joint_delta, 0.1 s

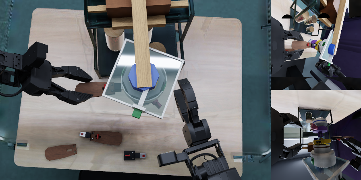R joints -4 -47 75 -128 59 57 -10, 383 -63 256, 94 32 -14, 15 -2 99, 80. L joints -25 81 -39 -112 50 18 -58, 351 198 290, -2 -79 -62, -97 -13 19, 45. Camera 167 53 1206, 20 1 -98, 6 -100 0

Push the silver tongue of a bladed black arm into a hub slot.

L502507500500506490495486
